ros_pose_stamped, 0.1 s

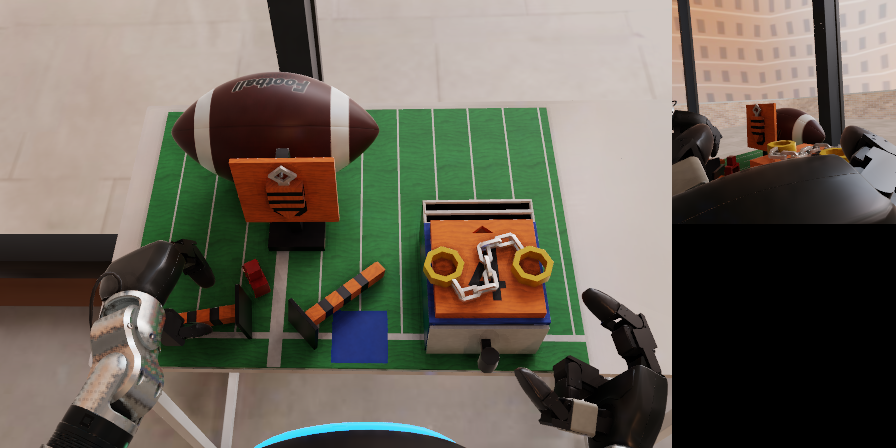R 240 -192 153, 70 62 35, 68 -73 -7, 95, tips -19 25 127, -22 135 126, -48 44 59. L 328 176 59, -1 -43 -90, 100 2 -2, 46, tips 11 60 125, 13 116 133, 47 44 55. Camera 3 -6 757, 52 3 -85, -3 -100 -5
right_pose: {position: {x: 0.2398, y: -0.1924, z: 0.1535}, orientation: {x: -0.541, y: -0.183, z: -0.757, w: 0.319}}
right_gripper: {position: 0.0950}
right_thumb: {thumb_x: -0.0188, thumb_y: 0.0255, thumb_z: 0.1267}
right_index: {index_x: -0.0219, index_y: 0.1350, index_z: 0.1261}
right_middle: {middle_x: -0.0482, middle_y: 0.0439, middle_z: 0.0589}
left_pose: {position: {x: 0.3276, y: 0.1760, z: 0.0591}, orientation: {x: 0.682, y: 0.698, z: -0.161, w: 0.147}}
left_gripper: {position: 0.0462}
left_thumb: {thumb_x: 0.0115, thumb_y: 0.0596, thumb_z: 0.1250}
left_index: {index_x: 0.0129, index_y: 0.1164, index_z: 0.1330}
left_middle: {middle_x: 0.0474, middle_y: 0.0443, middle_z: 0.0549}

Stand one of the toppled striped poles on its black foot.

left_pose: {position: {x: 0.3271, y: 0.1726, z: 0.0468}, orientation: {x: 0.682, y: 0.697, z: -0.162, w: 0.148}}
left_gripper: {position: 0.0424}
left_thumb: {thumb_x: 0.0117, thumb_y: 0.0590, thumb_z: 0.1251}
left_index: {index_x: 0.0130, index_y: 0.1171, index_z: 0.1331}
